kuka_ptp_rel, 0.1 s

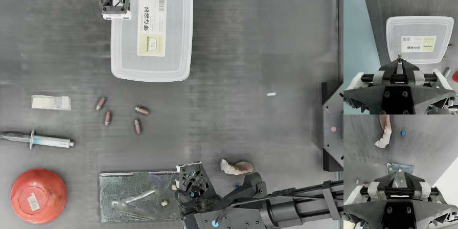R joints 20 20 17 0 53 -170, -142 -91 42, -1 1 -100, -98 -18 1, 23. L joints 33 27 -10 -6 65 37, 257 33 114, -1 -17 -99, -100 4 0, 7. Camera 16 12 859, 1 -8 -100, 0 -100 8

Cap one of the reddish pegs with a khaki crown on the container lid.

R: PTP_REL {A1 0.04, A2 0.65, A3 0.08, A4 0.00, A5 -0.73, A6 0.03}
R: GRIP(24.0)
L: PTP_REL {A1 -0.20, A2 0.88, A3 -0.96, A4 0.43, A5 0.96, A6 -0.36}
L: GRIP(0.0)
